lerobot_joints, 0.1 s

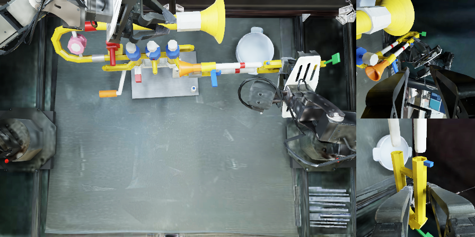R joints -8 -32 37 -45 76 -2, 178 -269 257, 70 7 -71, 71 3 71, 18. L joints 40 -2 3 124 -43 148, 222 7 371, 4 -93 -37, 12 -37 92, 31. Camera 1 -5 857, 8 -2 -100, 0 -100 2
{"right_j1.pos": -8.5, "right_j2.pos": -32.0, "right_j3.pos": 37.5, "right_j4.pos": -44.7, "right_j5.pos": 76.2, "right_j6.pos": -2.3, "right_grip.pos": 29, "left_j1.pos": 40.4, "left_j2.pos": -2.4, "left_j3.pos": 2.6, "left_j4.pos": 123.7, "left_j5.pos": -43.1, "left_j6.pos": 148.0, "left_grip.pos": 49}

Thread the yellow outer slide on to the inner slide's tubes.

{"right_j1.pos": -7.4, "right_j2.pos": -30.9, "right_j3.pos": 36.3, "right_j4.pos": -44.7, "right_j5.pos": 76.3, "right_j6.pos": -2.2, "right_grip.pos": 0, "left_j1.pos": 40.4, "left_j2.pos": -2.4, "left_j3.pos": 2.6, "left_j4.pos": 123.7, "left_j5.pos": -43.1, "left_j6.pos": 148.0, "left_grip.pos": 49}
